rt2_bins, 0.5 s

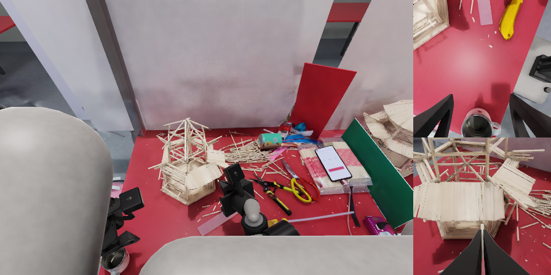R 396 14 167, 78 47 -42, 52 -85 1, 2. L 253 245 200, 22 -45 -86, -91 -42 -1, 57. Base. Camera 63 62 720, 70 0 -72, 0 -100 0

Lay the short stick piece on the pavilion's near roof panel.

0 141 156 133 128 120 138 255 128 128 128 128 128 128 92 128 128 128
